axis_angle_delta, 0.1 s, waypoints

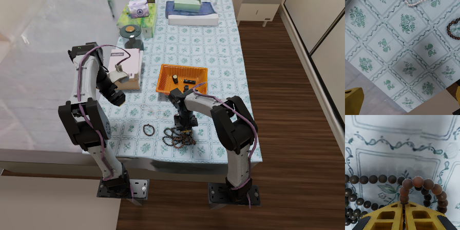R 279 -24 24, -4 -2 -100, 17 -99 1, 1. L 337 297 200, 9 -9 -99, -65 -76 1, 94. Camera -138 14 843, 52 3 -85, 5 -100 0

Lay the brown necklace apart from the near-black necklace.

right position: 0.3 0.2 3.6; rotation: 0.68 -0.71 0.20 1.3; gripper: 0.0
left position: 0.0 0.0 0.0; rotation: 0.42 0.25 -0.87 0.3; gripper: 9.4
